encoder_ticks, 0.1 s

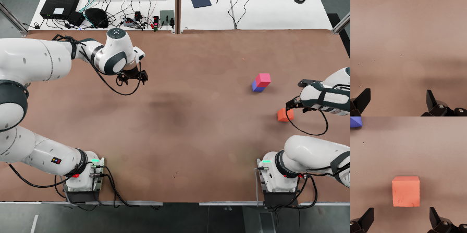R joints -16 -28 -8 -173 -4 145 -13, 278 -634 121, 1 2 -100, -12 -99 -2, 90. L joints -21 2 -13 -134 1 136 -36, 422 252 165, -1 0 -100, 2 -100 0, 90. Camera -110 24 1019, 36 1 -93, 0 -100 0
1868,1728,1959,80,2005,3694,1904,90,1809,2070,1900,523,2061,3590,1641,90

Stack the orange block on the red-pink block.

1858,1789,1966,80,1987,3752,1907,90,1809,2070,1900,523,2061,3590,1641,90
